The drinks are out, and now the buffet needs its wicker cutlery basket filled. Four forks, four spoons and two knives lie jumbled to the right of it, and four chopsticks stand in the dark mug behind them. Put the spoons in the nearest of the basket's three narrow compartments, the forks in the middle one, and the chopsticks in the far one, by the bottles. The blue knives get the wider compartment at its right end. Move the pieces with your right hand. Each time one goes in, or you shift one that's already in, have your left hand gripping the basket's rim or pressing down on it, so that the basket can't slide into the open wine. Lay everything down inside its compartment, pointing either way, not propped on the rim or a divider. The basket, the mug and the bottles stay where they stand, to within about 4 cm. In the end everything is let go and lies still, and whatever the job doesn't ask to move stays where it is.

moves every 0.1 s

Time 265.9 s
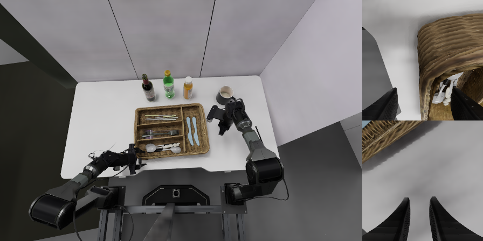C570 R556720323500600503546498589019 L454735285551584516491487599055

L482467496
L482464495
L481464494
L487476496
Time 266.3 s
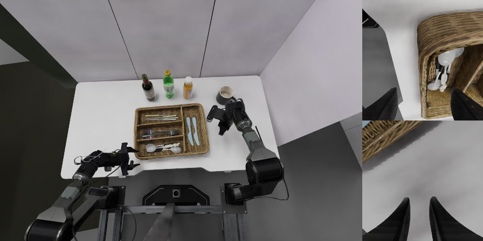C570 R556720323500600503546498589019 L449725284552584516491487599055

L493488498
L498495500
L499497502
L499497502
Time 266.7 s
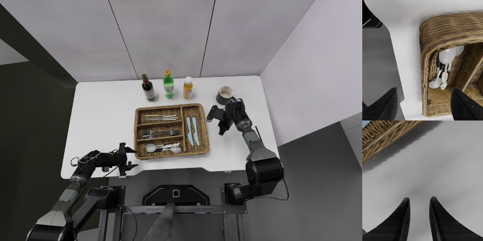C570 R556720323500600503546498589019 L448722283551584515491488599055

L499498502
hold
hold
hold
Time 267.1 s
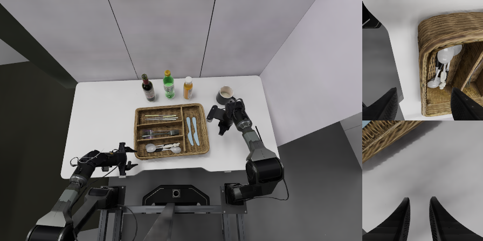C570 R556720323500600503546498589019 L448721283551584515491487599055

hold
hold
hold
hold
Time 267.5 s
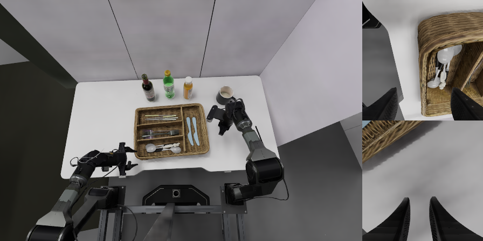C570 R556720323500600503546498589019 L448721283551584515491487599055

hold
hold
hold
hold
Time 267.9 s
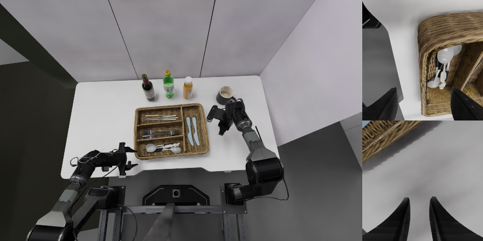C570 R556720323500600503546498589019 L448721283551584515491487599055

hold
hold
hold
hold
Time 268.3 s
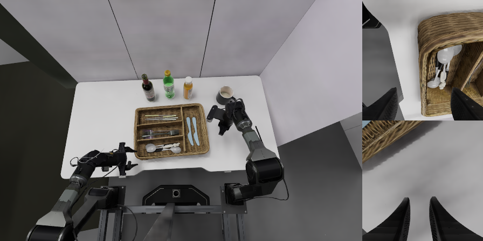C570 R556720323500600503546498589019 L448721283551584515491487599055

done
